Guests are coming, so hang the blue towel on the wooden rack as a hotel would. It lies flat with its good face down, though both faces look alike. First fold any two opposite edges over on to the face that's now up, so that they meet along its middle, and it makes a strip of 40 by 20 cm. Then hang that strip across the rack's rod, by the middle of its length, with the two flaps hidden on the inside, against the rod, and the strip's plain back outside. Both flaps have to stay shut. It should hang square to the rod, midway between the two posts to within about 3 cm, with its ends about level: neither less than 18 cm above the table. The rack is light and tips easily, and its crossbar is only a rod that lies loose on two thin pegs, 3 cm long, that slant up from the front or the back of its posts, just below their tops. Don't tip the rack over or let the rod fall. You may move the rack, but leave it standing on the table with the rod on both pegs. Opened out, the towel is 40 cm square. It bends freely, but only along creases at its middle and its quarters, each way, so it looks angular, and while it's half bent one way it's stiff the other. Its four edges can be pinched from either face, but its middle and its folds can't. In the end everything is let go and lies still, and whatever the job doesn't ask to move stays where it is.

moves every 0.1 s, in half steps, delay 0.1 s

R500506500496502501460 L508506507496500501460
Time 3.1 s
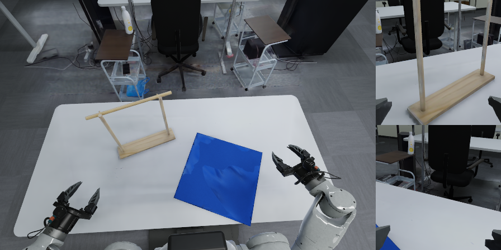C562 R600693324458525587590498544080e590712210 L401696286529526592595500470079e439709181

R500510500493504501460 L517510515491500502460
R498514501492504499474 L522512518490502503474e482478478
R498514501489504499492 L522512518488502504493e478474476
R498514501489504499500 L525518515485504504500
R498512501492502499500 L525514518487504503500
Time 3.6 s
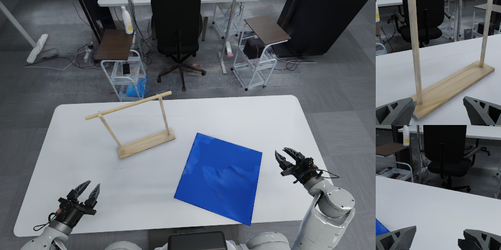C562 R600696324461531587591502540039e590711209 L404698289528534590595500470039e437706178

R500514500490502500500 L524512517488502502500
R501514502490504500500 L524512517490502503500
R500514503492504499500 L524514517490502503500
R498514501490504498500 L525512515488502504500
R500514500489504499500e517486492 L525512515488502504500
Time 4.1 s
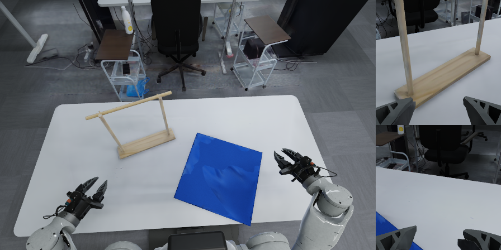C562 R600699325464538585593505537039e591711209 L409701293528543586595498469039e433705178

R498512501490504500500e517486492 L525512515490502503500
R499516498489504499500 L525512515490502503500
R497514500490502500500 L525512515490502503500e469484500
R498512501492502499500 L525512515490504503500e467482501
R501514502492504499500 L526516513487504503500
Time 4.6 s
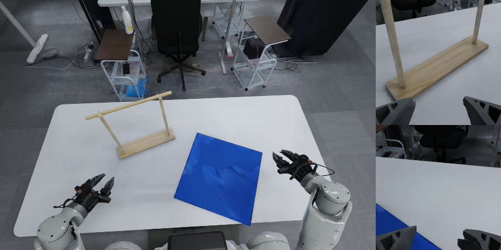C562 R600703325467546582594509533039e595708208 L415705298527553580595498469039e427703179

R500514503490504500500 L524512514487502503500
R500512503490504500500e519486498 L525510515490502503500
R500510503492504499500e519484495 L525510515491502505500
R499516498489504499500 L527512514490502503500e466484512
R497514500489504499500 L527510514490502503500e441448497
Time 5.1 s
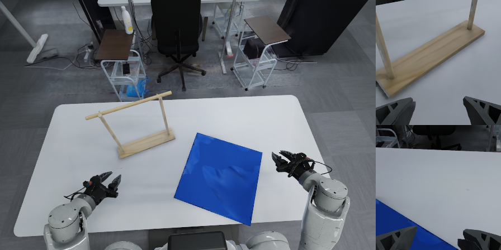C562 R601706325471553579595512527039e598705208 L421708301527562574595497469039e420700183

R498512501492502499500 L526516510487504503500
R499518498489502499500 L526520507485504504500
R502518499487504500500e545448479 L525518508487502506500e438432512
R502522496487504497500 L525518508487502506500e443436518
R503520497487504497500 L525518508488504504500
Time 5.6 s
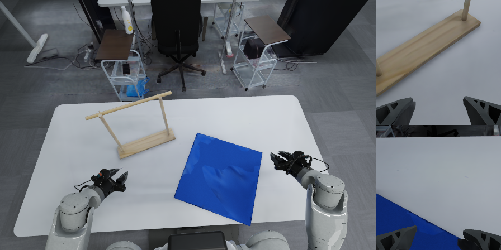C562 R601709325473560576596515523039e606697205 L427711305526569567595496468039e404686185

R499518498489502499500e532456495 L525518508487504503500
R502518499489502499500 L523516510487502503500e455452539
R503518497489504499500 L520516509488502504500
R500516500489504499500e525462503 L520516509488502504500
R499518498489504499500e527460504 L523514512488500504500e465458549
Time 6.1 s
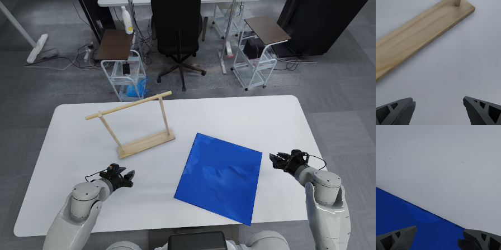C562 R601712326476566571597517518039e612689205 L433715307525577559594495467039e394675194

R503518497489504499500 L523514512488502504500e466446553
R504516499489504499500 L522516508488502504500
R501514502490504500500e520468512 L520516509487500503500
R500516500490502500500 L522514511488502502500
R504516499489504499500 L520514512490502503500
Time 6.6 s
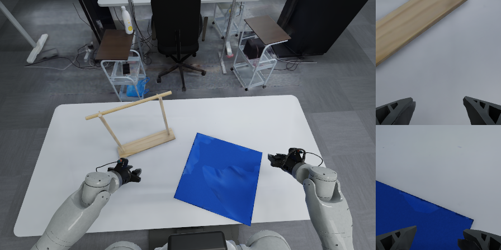C562 R601716326478573565598518512039e617681207 L439718310524583550594493467039e386664208

R503514500489504499500 L520514509488502504500e488446561
R500514500490504500500e519468513 L520514509489502506500
R502516499490504500500 L520514512489502506500
R504516499490504498500 L522514511488502504500
R501516502489504499500 L519516511488500504500
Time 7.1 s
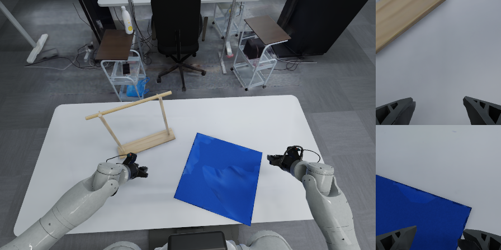C562 R601720325481578559598519507039e621675210 L446721313522588541594492467039e384651224

R498514501490504500500e519456518 L519516511490500503500
R501512502492504499500e521446516 L520516509490502503500
R506518495487502497500 L520516509488500504500
R504516499489504499500 L520514512488500504500
R503514500489504499500 L521512514490502503500
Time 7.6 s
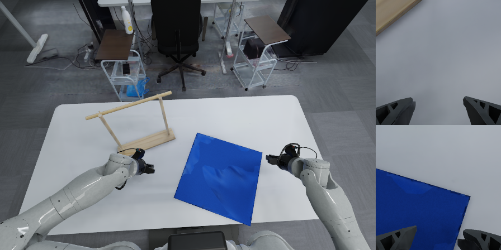C562 R601723325482583552598520501039e624668215 L452725315520593532594491467039e387642239

R500516500490504500500e512462524 L521512514490502503500
R501514502492504499500e510460522 L522512511488500504500e530466556
R505518496487502497500 L520512512490500503500e531466554
R504516499489504499500 L519514513490502503500
R504514502490504500500 L520514512488500504500
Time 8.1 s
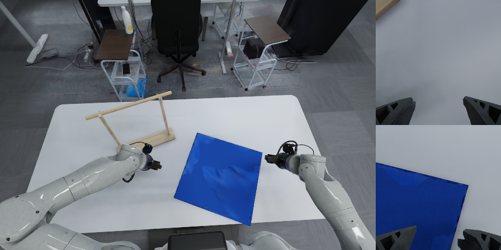C562 R601726326484588545598520496039e626661220 L458728318518596522594490468039e394634253

R500514500490504500500 L522514511488500504500
R503514500489504499500 L521512514490502503500
R503514500489504499500 L523512512490502503500
R503516500492504499500 L524512511490502503500
R502516499492504499500 L523512512490502503500
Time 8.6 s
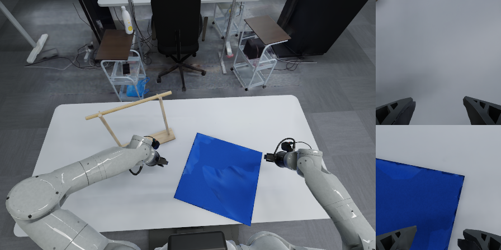C562 R601730326485591538598520490039e627658226 L463731320515598511594489468039e402631265

R502516499489504499500 L523512512490500503500
R501514502489504499500 L523514512488500502500e544488539
R503514500490504500500 L523514512490502503500e549488538
R503516500490504500500 L519514513489500506500
R503516500489504499500 L522514511491500502500
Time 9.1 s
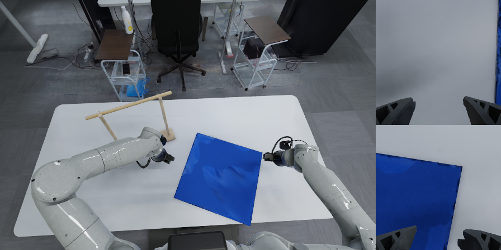C562 R601733326486594530597519485039e627655232 L470734323513599501594488468039e413629275

R503514500489504499500 L520514512
R503514500492504499500 L524512511497500500500
R503516500492504499500 L526512513e539496523
R502516499489504499500 L526512513496500501500e542496523
R503514500489504499500 L519514513
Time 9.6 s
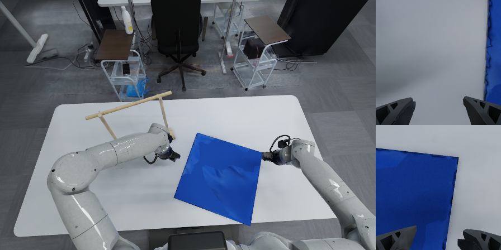C562 R601736326487597522596517480039e627653239 L476737326512599497594487469039e421630281

R503514500490504500500 L521514514
R504516499490506500500 L524514511
R504516499489506499500 L524512514
R503514500490504498500 L523512512e538498515
R503514500490504498500 L526512513e540496514
